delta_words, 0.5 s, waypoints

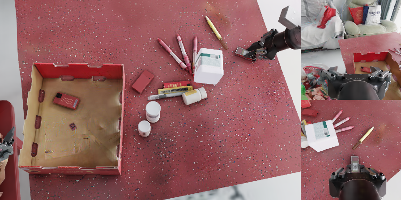R 298 1019 547, -46 87 20, 40 0 92, 23. L -353 799 247, 8 57 82, 100 -1 -9, 101. Camera 1035, 0 93 36, 100 0 0

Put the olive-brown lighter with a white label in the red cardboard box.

R left 18 up 65 near 9 ccw 1 close 23
